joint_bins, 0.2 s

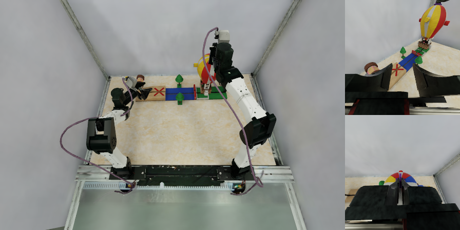R joints 20 103 108 -14 20 3, 545 -177 389, 99 -2 -16, -2 -100 -1, 5. L joints 1 96 49 54 47 -5, 456 195 235, 70 -71 8, -71 -70 0, 61. Camera -156 12 972, 49 4 -87, 1 -100 -4

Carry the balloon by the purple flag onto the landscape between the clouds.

128 132 133 127 128 128 0 128 128 128 128 128 128 175
